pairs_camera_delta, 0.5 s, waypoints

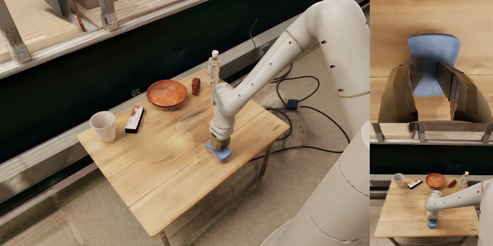R 145 105 1146, 0 69 73, -78 46 -43, 64. Camera 952, 0 -69 -73

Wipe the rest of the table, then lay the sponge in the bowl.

position x=-103 y=+82 z=-78 rotation rx=+0.1 ry=-0.8 rz=-0.8 grip=-39
